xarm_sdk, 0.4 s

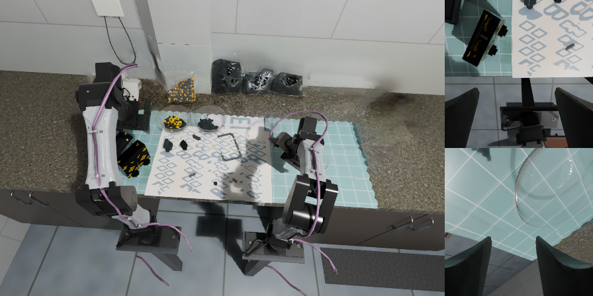R 291 -346 125, 31 -18 -93, 74 -57 35, 50. L 273 276 318, 47 0 -88, 0 -100 0, 87. Camera -197 -33 952, 55 2 -84, 6 -100 2
right.set_servo_cartesian([291.2, -346.1, 125.2, 159.3, -2.7, 53.4])
right.set_gripper_position(485)
left.set_servo_cartesian([272.8, 275.8, 317.6, -179.9, -28.2, -0.1])
left.set_gripper_position(850)

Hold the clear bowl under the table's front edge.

right.set_servo_cartesian([287.5, -354.0, 112.6, 159.1, 0.0, 56.1])
right.set_gripper_position(486)
